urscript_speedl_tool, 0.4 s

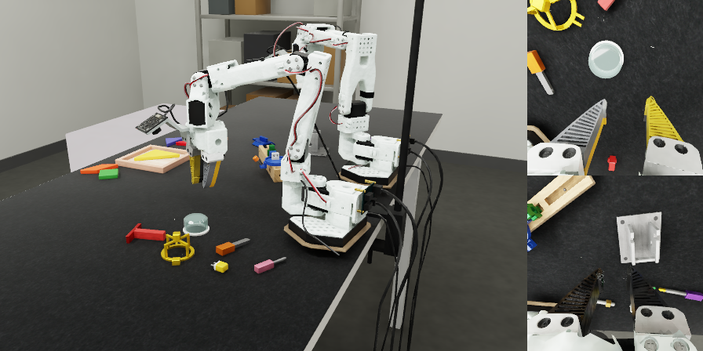R 97 227 1043, -2 100 1, 35 0 94, 15. L -90 267 709, -1 100 0, -54 0 84, 28. Camera 340, 0 35 94, 100 0 0

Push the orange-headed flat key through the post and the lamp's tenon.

speedl(in_tool([0.000, 0.000, 0.000, 0.00, 0.00, 0.00]), a=5) # right
rq_move(222) # right
speedl(in_tool([0.022, -0.195, 0.060, -0.01, 0.00, -0.46]), a=5) # left
rq_move(193) # left
